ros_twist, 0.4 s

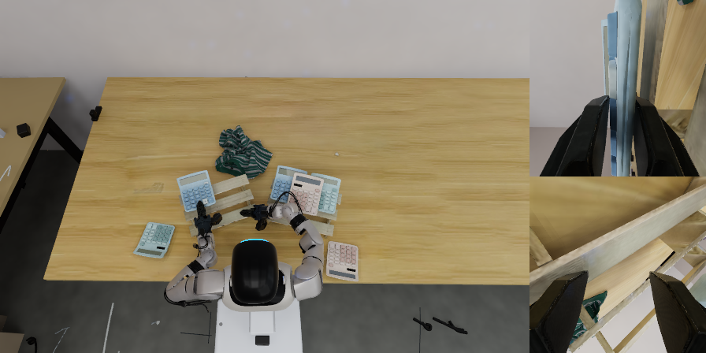R 331 63 67, 25 76 -60, -40 65 65, 46. L 332 238 147, 97 25 -1, -1 0 -100, 15. Camera -166 -20 1192, 51 0 -86, 0 -100 0

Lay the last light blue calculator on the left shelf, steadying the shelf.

right_twist: {linear: {x: -0.002, y: 0.003, z: -0.002}, angular: {x: 0.01, y: 0.00, z: -0.01}}
right_gripper: {position: 0.046}
left_twist: {linear: {x: 0.000, y: 0.003, z: 0.000}, angular: {x: -0.01, y: 0.00, z: 0.04}}
left_gripper: {position: 0.000}
